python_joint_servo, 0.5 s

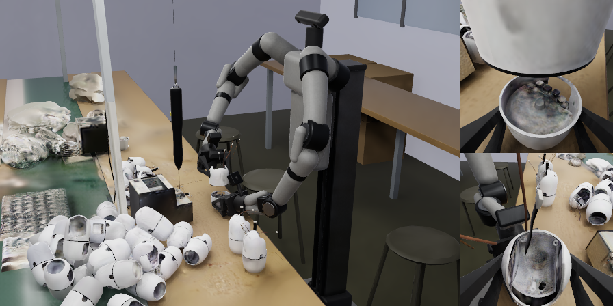R joints -33 53 -69 -102 29 -17 -35, 343 11 132, 2 94 -35, 100 -1 2, 67. L joints -31 38 -92 -70 36 -47 -5, 336 22 27, 40 -89 -23, -91 -41 0, 68. Camera 930 1692 857, -33 -88 -34, -94 35 0
right.servo_j([-0.575, 0.930, -1.213, -1.781, 0.498, -0.300, -0.605])
right.gripper.move(0.067)
left.servo_j([-0.542, 0.669, -1.602, -1.221, 0.637, -0.820, -0.095])
left.gripper.move(0.068)

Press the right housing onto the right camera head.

right.servo_j([-0.553, 0.902, -1.210, -1.754, 0.478, -0.304, -0.598])
right.gripper.move(0.057)
left.gripper.move(0.060)
